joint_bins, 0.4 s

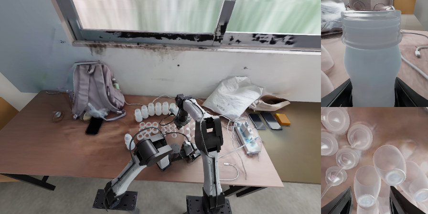R joints 16 130 111 -71 0 -24, 425 -108 56, 1 0 -100, 65 -76 0, 48. L joints -53 137 49 83 17 1, 274 -210 35, 34 -94 -9, -94 -34 0, 50. Camera -87 -3 799, 67 4 -74, 6 -100 0

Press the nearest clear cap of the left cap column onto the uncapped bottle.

128 129 124 132 128 128 123 128 128 128 128 128 128 22
